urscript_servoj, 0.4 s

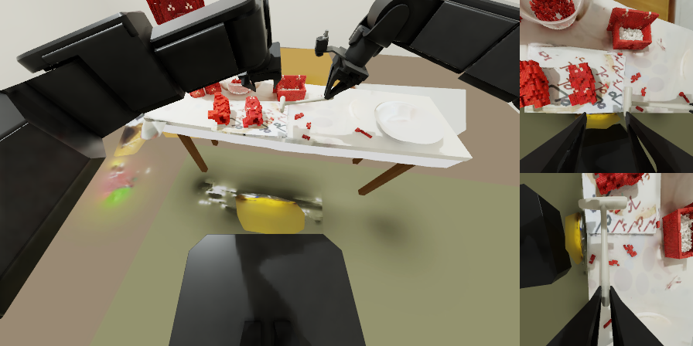R joints -84 37 82 -70 -87 50 77, 634 -178 146, 4 28 -96, 99 -15 0, 11. L joints 78 -15 -75 93 77 73 -71, 645 11 162, 41 -20 -89, -5 -98 19, 53. Torso joints 260. Base. Camera 219 27 397, 50 -1 -87, 0 -100 1
servoj([-1.4650, 0.6527, 1.4284, -1.2186, -1.5155, 0.8663, 1.3514]) # right
rq_move(226) # right
servoj([1.3650, -0.2589, -1.3084, 1.6287, 1.3392, 1.2819, -1.2398]) # left
rq_move(119) # left
set_torso([0.260])
set_base([0.000, 0.000, 0.0000])

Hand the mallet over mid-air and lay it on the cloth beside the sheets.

servoj([-1.5233, 0.6527, 1.5088, -1.2168, -1.5226, 0.8713, 1.3196]) # right
rq_move(255) # right
servoj([1.3282, -0.1799, -1.2853, 1.6695, 1.3287, 1.3141, -1.2073]) # left
rq_move(128) # left
